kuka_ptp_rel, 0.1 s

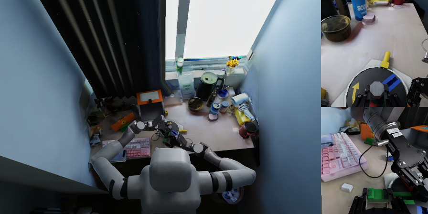R joints 12 50 -58 -102 32 -8 13, 355 -8 39, 42 86 -28, 90 -44 0, 41. L joints -46 36 69 -84 -37 13 -36, 445 -43 60, 14 -86 -50, -99 -16 0, 26. Camera -105 27 1335, 50 -1 -87, -5 -100 -2

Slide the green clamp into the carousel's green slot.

R: PTP_REL {A1 0.12, A2 -0.06, A3 0.04, A4 0.15, A5 0.04, A6 0.02, A7 0.06}
R: GRIP(30.0)
L: GRIP(15.2)
